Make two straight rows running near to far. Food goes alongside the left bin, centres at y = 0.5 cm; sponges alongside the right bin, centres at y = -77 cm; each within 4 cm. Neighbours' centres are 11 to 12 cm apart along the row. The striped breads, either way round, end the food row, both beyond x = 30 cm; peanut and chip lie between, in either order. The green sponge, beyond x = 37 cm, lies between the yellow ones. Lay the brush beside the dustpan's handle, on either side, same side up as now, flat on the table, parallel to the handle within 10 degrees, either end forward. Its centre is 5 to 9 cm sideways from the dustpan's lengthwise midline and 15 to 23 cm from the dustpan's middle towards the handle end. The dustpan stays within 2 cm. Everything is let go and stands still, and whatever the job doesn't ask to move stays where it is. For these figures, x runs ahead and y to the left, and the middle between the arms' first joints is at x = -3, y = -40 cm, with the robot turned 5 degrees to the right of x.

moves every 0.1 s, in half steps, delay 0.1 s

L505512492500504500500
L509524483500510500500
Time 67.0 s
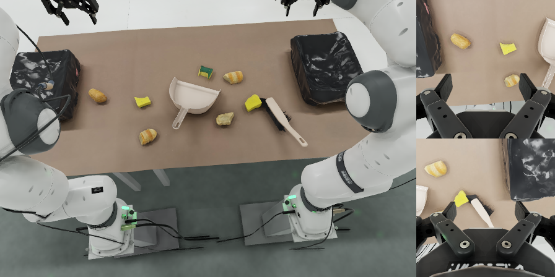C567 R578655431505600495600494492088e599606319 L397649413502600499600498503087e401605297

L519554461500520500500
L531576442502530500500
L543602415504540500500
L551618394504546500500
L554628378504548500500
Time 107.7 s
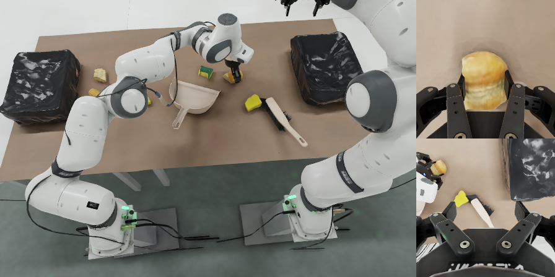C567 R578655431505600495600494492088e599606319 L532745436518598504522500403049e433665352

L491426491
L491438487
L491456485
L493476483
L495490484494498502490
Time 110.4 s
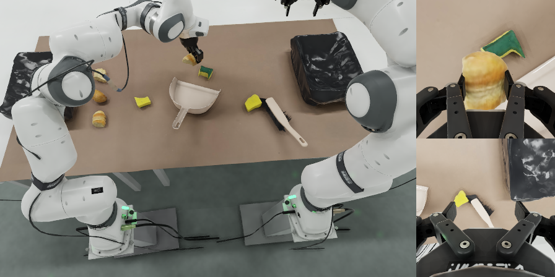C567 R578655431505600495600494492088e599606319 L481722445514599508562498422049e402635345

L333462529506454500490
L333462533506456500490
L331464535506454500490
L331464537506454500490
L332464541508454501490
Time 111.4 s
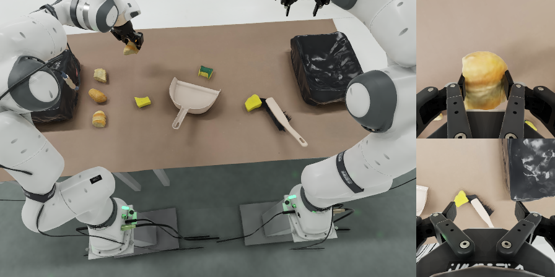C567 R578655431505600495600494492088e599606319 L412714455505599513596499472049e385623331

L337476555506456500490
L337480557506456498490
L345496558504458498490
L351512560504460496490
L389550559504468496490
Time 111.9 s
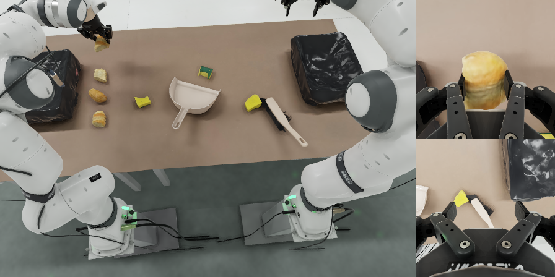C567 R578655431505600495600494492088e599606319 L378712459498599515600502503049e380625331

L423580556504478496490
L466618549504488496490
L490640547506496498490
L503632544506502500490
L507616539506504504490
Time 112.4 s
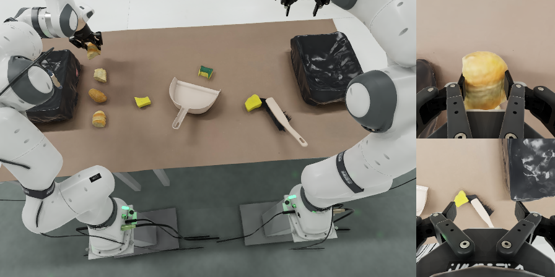C567 R578655431505600495600494492088e599606319 L365729462500599514598498517049e374632337

L505582537506504506490
L501554534505504508490
L499526532507504509490
L497510532507504509490
L498502530507506509490
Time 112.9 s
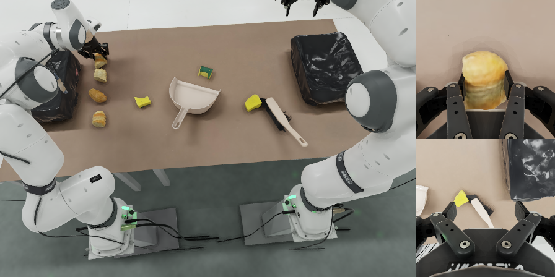C567 R578655431505600495600494492088e599606319 L365744463501599514598496518049e372638341

L498500530505506508490
L498502528505506508490
L498502528505506508490
L500502526505504508490
L500502522504502504490
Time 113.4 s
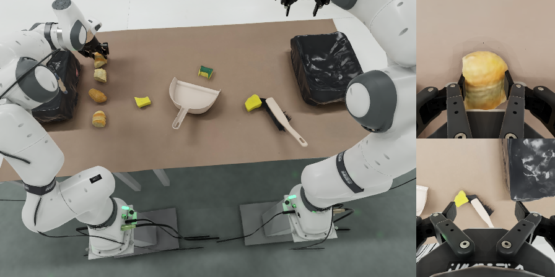C567 R578655431505600495600494492088e599606319 L365743464499599516599499516049e373639341

L501502518
L497502512
L496502506
L496502500
hold
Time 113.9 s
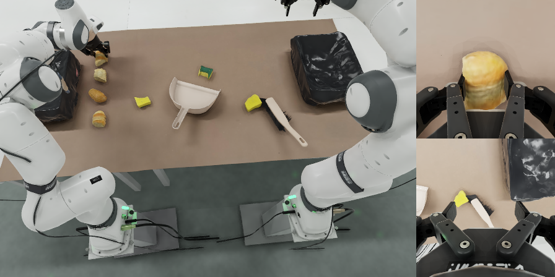C567 R578655431505600495600494492088e599606319 L365744467497598517599500515049e373640343

L500498496
L500496496
L500496496
L500498496
L502498494
L502498494
L502498494
L502498494
L500496498
L500496502
L500494502
L502494504
L502496502
L502498502
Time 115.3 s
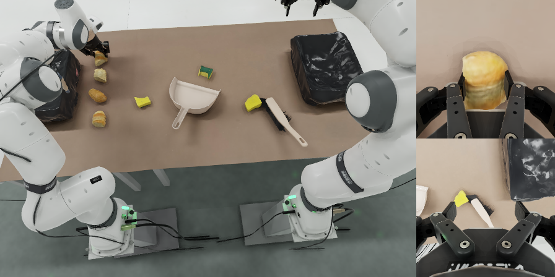C567 R578655431505600495600494492088e599606319 L365744467497599517599500516049e373640343

L504498502
L504498502
L504498502
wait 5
L500502500500500500514
hold
L500502500500500500507
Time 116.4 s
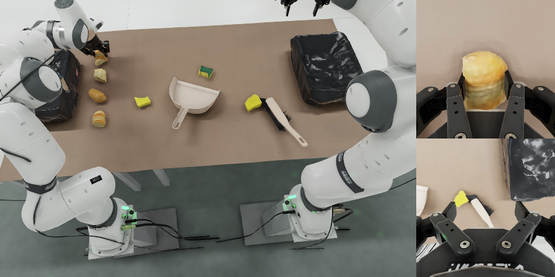C567 R578655431505600495600494492088e599606319 L365743467497599517599500516050e373640343

hold
L500502500500500500505
L500502500500500500512
R490512501500494500500 L500484500500500500523
R482522503500488500500 L500466500500500500512
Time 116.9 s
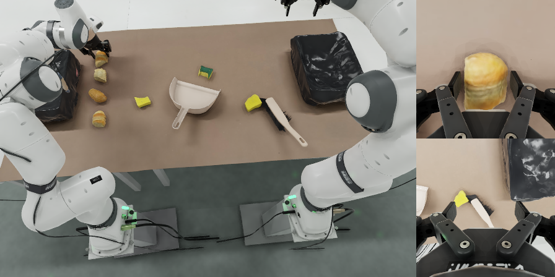C567 R578655431505600495600494492088e599606319 L365743467497599517599500516067e373640343

R460550503500476502500 L501428490498500500511
R441576507502464502500 L502392476
R419604510502452502500 L505360436494500500500
R407622509502444502500 L506340398492502497500
R401630506502438502500 L507348354488502497500
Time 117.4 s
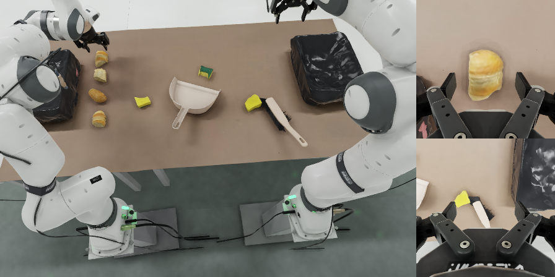C567 R569665432505600496599495510088e597606320 L365730466497599516599500516079e375635339

R401632506502436502500 L506364322484502497500
R403632506502436502500 L508388298482500499506
R407630509502436502500 L509406288482500499506
R407628511504436502500 L510426296484500499507
R409628513504434500500 L509440306486500501500
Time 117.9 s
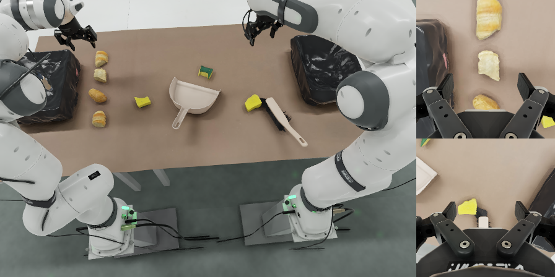C567 R549688432502600498588499547088e594608324 L366705440500600506599499515085e383616320

R409626515504434500500 L506460342490500501500
R409626515502434500500 L506474374492500501500
R406628517502434500500 L505490416
R406628517502434500500 L502500448
R412618519502440500500 L500506470
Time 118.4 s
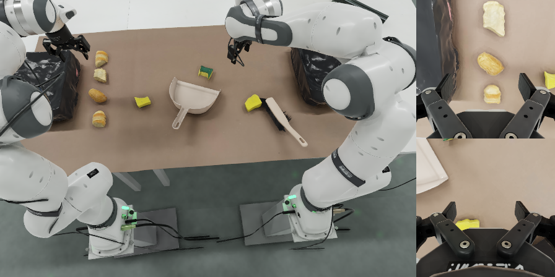C567 R531711433500600499562501578088e589613334 L368697418499600499599501515086e394607303

R416608519502444500500 L498506480
R434580523502456500500 L497504484
R448558524502466500500 L497500486
R468530524504478500500 L497496490
R482512523504486500500 L498494494
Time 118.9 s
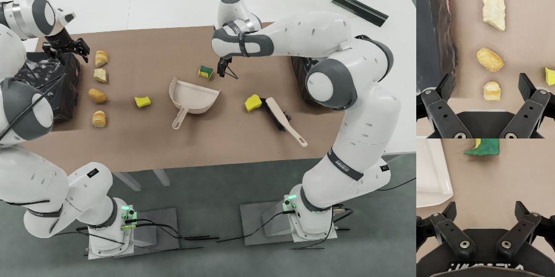C567 R518729433500600498538502593088e584620343 L368698415501600498599500515086e395606302

R492500519504492498500 L500496498
R495496516504494498500
R497498514504496498500
R497500512 L502504504
R497502510 L502504504
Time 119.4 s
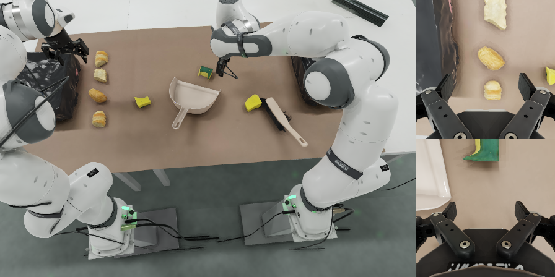C567 R517730434500600499535501594088e583622345 L368697414499600500599501515086e397606300

R495504508 L502502504
R496504506 L502502504
R498504504 L502502504
L502502504
L502502504
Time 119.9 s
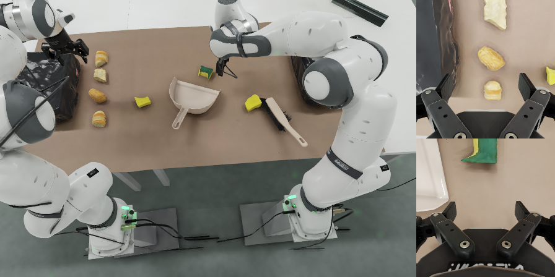C567 R516730435500600500534500594088e583622345 L368697414499600500599501515086e397606300

L502502504
L500502504
L500502504
R488492503 L500502504
R475484508 L500502504
R444472520 L500502504
R417464530 L500500504
R399480536 L500500504
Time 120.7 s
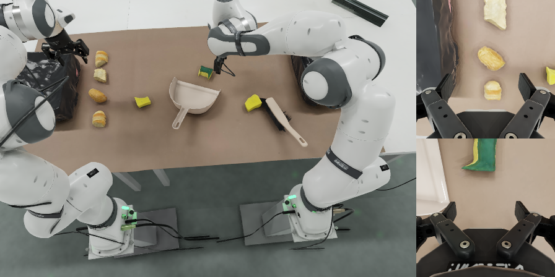C567 R512727437499600501532499595088e581624347 L368697414500600500599500515086e397606300

R390502542 L500498504
R413552535496506498500 L500498504
R440592529496506498500 L500496504
R472606520496506498500
R491602515498506498500
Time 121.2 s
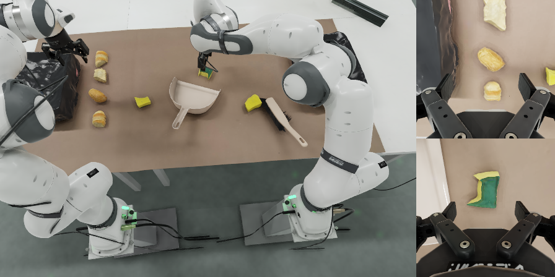C567 R496731442499600500531500595088e573635354 L367697415500600500599500515086e397606301

R499572512500506498500
R499546508502506498500
R500518506502506498500
R498502504502506498500
R498496504502506498481
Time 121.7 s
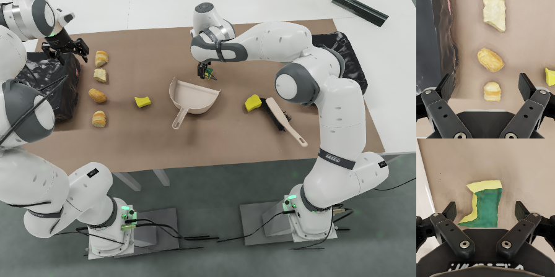C567 R496745443499600499532501595088e571642358 L368697415500600500599500515086e396606301

R500496504502506498481
R500498502502506498463
R502500502502504498478
R500500502502504498460
R500498502502502500460
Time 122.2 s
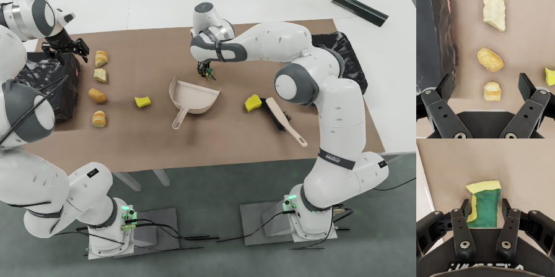C567 R496744443500600499533501594051e571642358 L368697415500600500599500515086e396606301

R500498502500502500460
R502500500500500500468
R504482500500500500471
R504464498500500500471
R529440488500512500471
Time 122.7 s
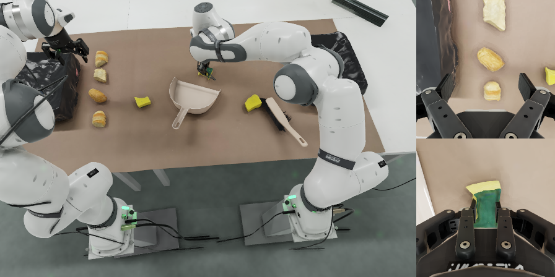C567 R495744444500600500534500594029e571641357 L368697415500600500599500515086e396606301

R558422474498524500490
R604418454496542498490
R642422433494554500490
R667434413492564501490
R678446402494570504490
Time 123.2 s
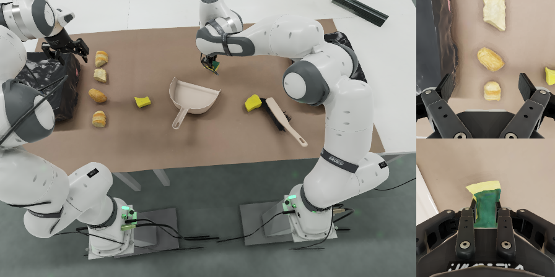C567 R506733445501600503553497585029e576632352 L368697415500600500599500515086e396606301

R670460401496568506490
R656472400496564506490
R621484411496550506490
R590490423496540506490
R549496440496524506490
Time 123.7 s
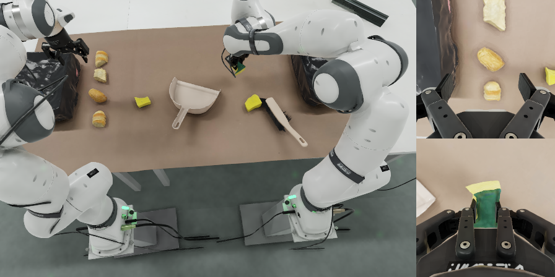C567 R534726435503600502581497559029e587616339 L368697415500600500599500515086e396606301

R522500454495514508490
R505502462497508508490
R500502470497504508490
R500502470497504508490
R500498470495504508490
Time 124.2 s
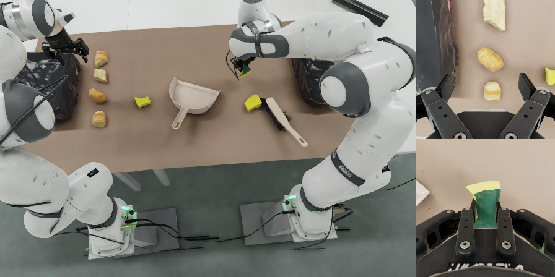C567 R538726432503600502585497553029e589613334 L368697415500600500599500515086e396606301

R504496474498502506490
R505494482
R503496490
R500498494
hold
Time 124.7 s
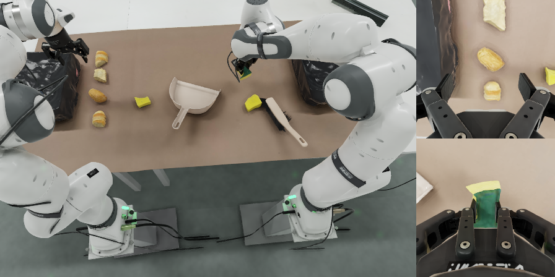C567 R539725429500600501586499551029e590612332 L368697415500600500599500515086e396606301

R496504504
R496504506
R496504506
R496504506
R498504506
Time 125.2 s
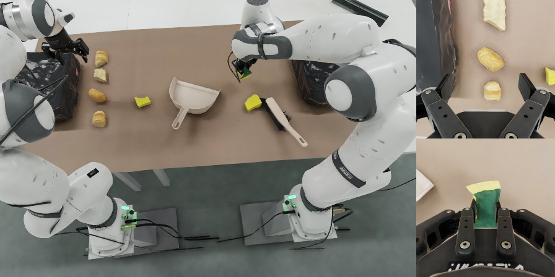C567 R539725428500600501585500552029e590611331 L368697415500600500599500515086e396606301

R498504506
R498504506
R498504506
R510502501498506500490
R522502496498512500490
R553500486498526500490
R580500474500538500490
R614502457500554498490
R639498443502562498490
R650500432502568498490
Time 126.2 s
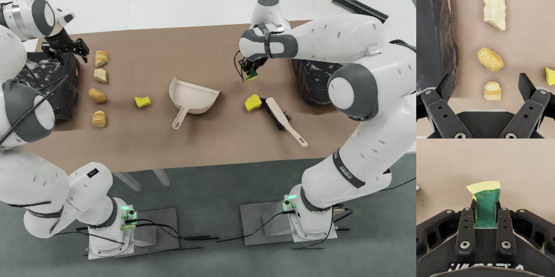C567 R549728428499600499593501536029e593610330 L368697415500600500599500515086e396606301

R652506426502568498490
R632526430502562498490
R609544436502552498490
R566556451502536498490
R533562464502522498490
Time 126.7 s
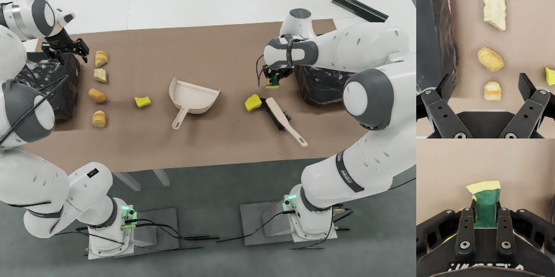C567 R574733420499600499600501501029e598607322 L368697415500600500599500515086e396606301

R510552477502512498490
R501544486502508498490
R498530494500506498490
R498516496
R498506496
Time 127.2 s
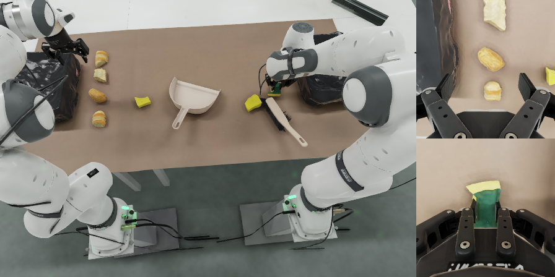C567 R577742416499600499600501495029e598607323 L368697415500600500599500515086e396606301

hold
hold
hold
hold
hold
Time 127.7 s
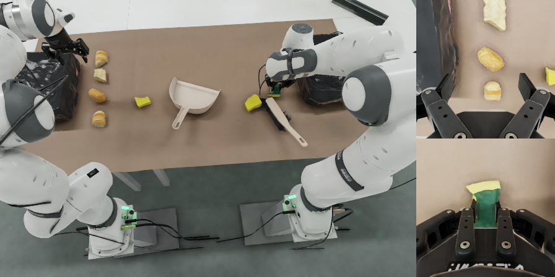C567 R577743416499600499600501493028e598607324 L368697415500600500599500515086e396606301

hold
R504498498
R506498500
R508498501
R506498500
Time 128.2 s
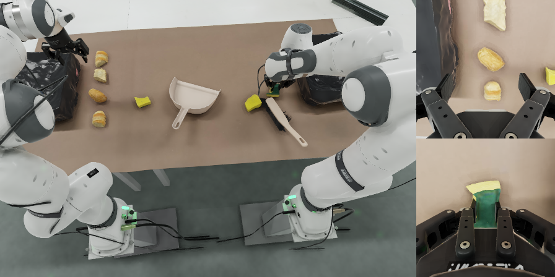C567 R576743416499600499600501493028e598607324 L368697415500600500599500515086e396606301

R504498498
hold
hold
hold
R500498498502500500514
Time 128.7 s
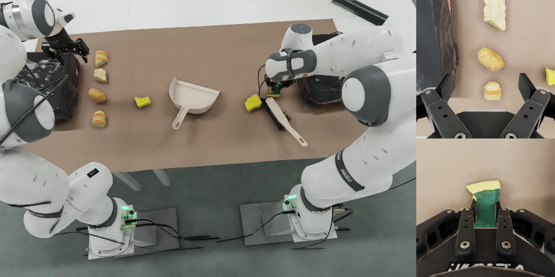C567 R577743416500600499600500493028e598607324 L368697415500600500599500515086e396606301

hold
R500500498500500500507
R500498496
R500498496500500500505
R500498496500500500512
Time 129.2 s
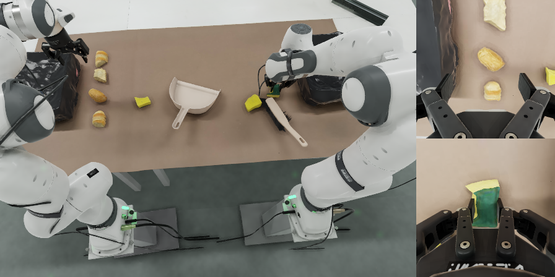C567 R577743416500600500600500493036e598607323 L368697415500600500599500515086e396606301

R500480498500500500523
R500460498500500500511
R499420486500496500513
R500384472498492500500
R500374430498478500510
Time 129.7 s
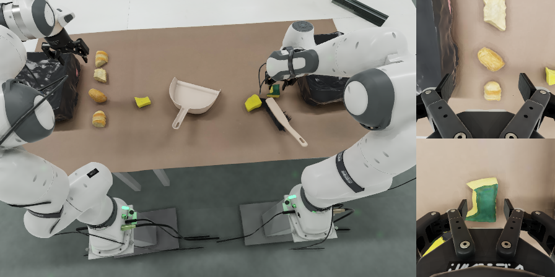C567 R577738416500600501600500493059e598606319 L368697415500600500599500515086e396606301

R499376392498462502508
R498418349500450502517
R498458317500442504510
R497498313500442506516
R496520319497444508508
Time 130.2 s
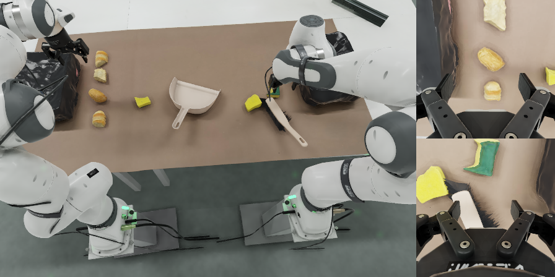C567 R578721397504600500598496518078e602603293 L368697415500600500599500515086e396606301

R493524357499456510510
R490522393499466510500
R487510441499480510500
R484500473501488512500
R482496495499494512500
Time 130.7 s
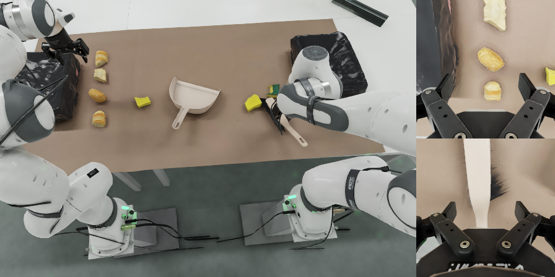C567 R580725373505600500592495540088e607606271 L368697415500600500599500515086e396606301

R482494503499496512500
R480494504499496512500
R480494504499496510500
R484494503499498508500
R490494503
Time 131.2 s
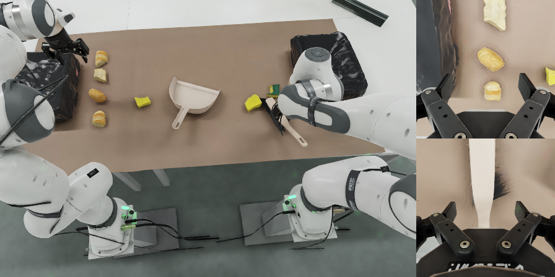C567 R579725373502600501591498542088e608607270 L368697415500600500599500515086e396606301

R494494504
R496494504
R498496504
hold
hold
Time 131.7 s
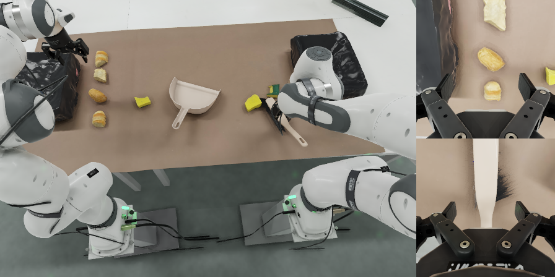C567 R578725373500600501591500542088e607607270 L368697415500600500599500515086e396606301

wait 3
R500514498
R502530498
R502550498
R502572498
R500576498
R500572498
R498552500
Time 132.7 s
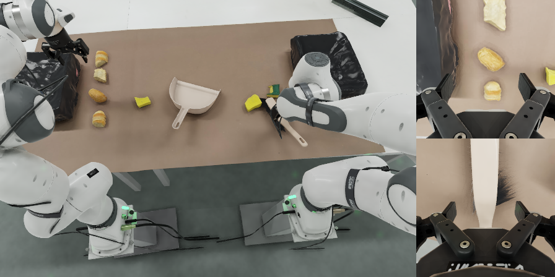C567 R578731373500600502591499542088e607606273 L368697415500600500599500515086e396606301

R498534500
R498522500498498500486
R498516500498498500486
R498514500500498500472
R498514500500500500485
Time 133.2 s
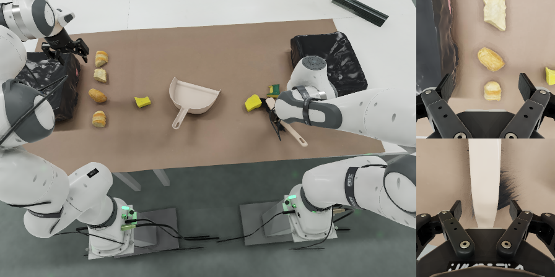C567 R578735373500600500591500542074e606605278 L368697415500600500599500515086e396606301

R498516500500500500460
R498514498498500500460
R498512498498500500460
R498506498498500500460
R498486498500500500461
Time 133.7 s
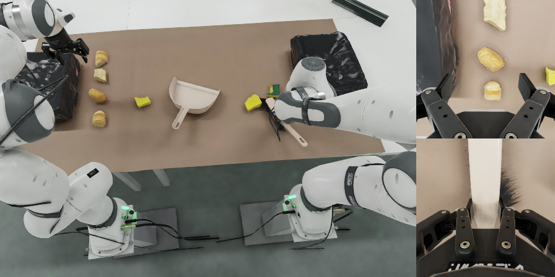C567 R578736373500600500591500542039e605604279 L368697415500600500599500515086e396606301

R498466498500500500461
R498446498500500500461
R498426498
R500430498
R500440498
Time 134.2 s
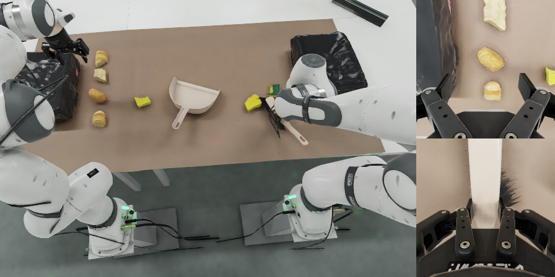C567 R577733374500600499591500542039e606604278 L368697415500600500599500515086e396606301

R502458494
R505470492
R505474492
R505476492
R502476494
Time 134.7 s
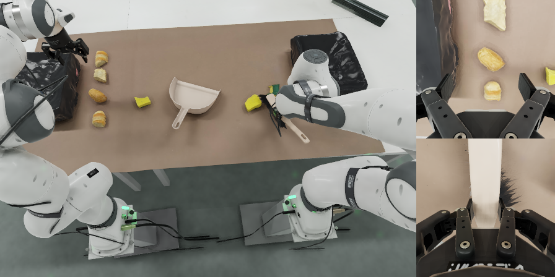C567 R577729374500600500591500542039e606605274 L368697415500600500599500515086e396606301

R502480496
R502488498
R502496498
hold
R502508498
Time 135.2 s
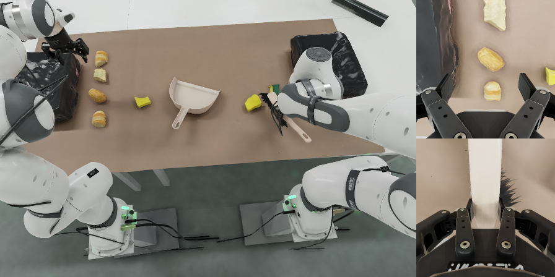C567 R578725373500600501591500542039e607607270 L368697415500600500599500515086e396606301

R502510498
R502510498
R500508500
R500506502
R500504504
R500504506
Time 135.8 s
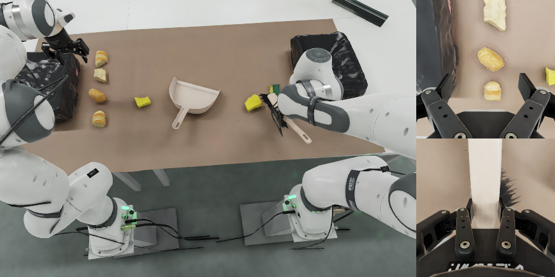C567 R578726373500600500591500542039e607607270 L368697415500600500599500515086e396606301

R500504506
R488490501
R476476498500504500490
R439458485500512500490
R406440473500522498490
R369426458500530496490
R346418446500536496490
R334422441502538496490
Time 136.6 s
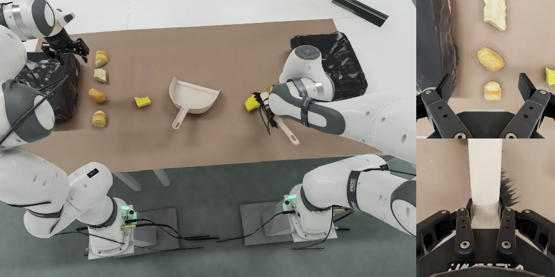C567 R564721369499600499595501532039e607607269 L368697415500600500599500515086e396606301

R334428439502540496490
R334438439500542496490
R334446439498542496490
R328456440496542498490
R322466444494542498490
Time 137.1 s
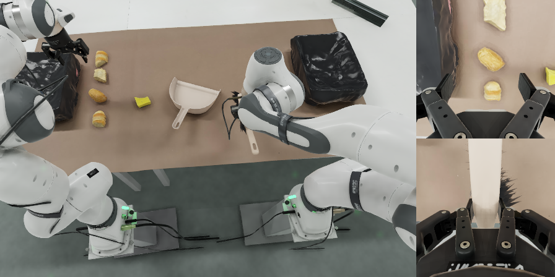C567 R533709358499600503600501508039e605608267 L368697415500600500599500515086e396606301

R318480444492544497490
R314488443492544497490
R314502445490544497490
R313514453492542497490
R334540469494538498490
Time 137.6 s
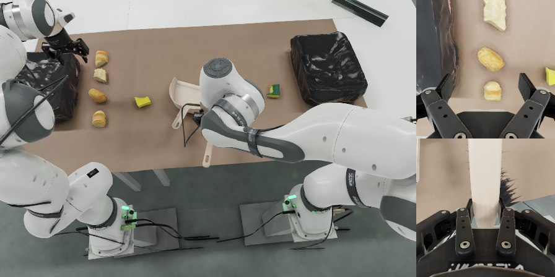C567 R501706344499600502598502481039e596605277 L368697415500600500599500515086e396606301

R353564480496532498490
R398600494496522498490
R436626503494512500490
R463622509494506500490
R477608510
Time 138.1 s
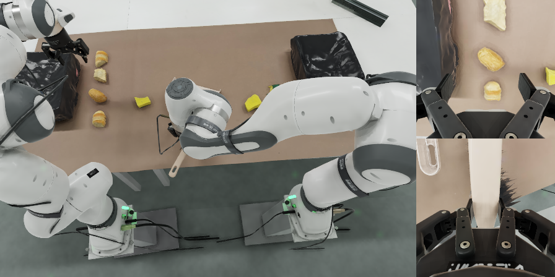C567 R481721339500600501594500466039e584605301 L368697415500600500599500515086e396606301

R485580509
R489556509
R491530509506500500490
R491512507508500501490
R493500508510500501490
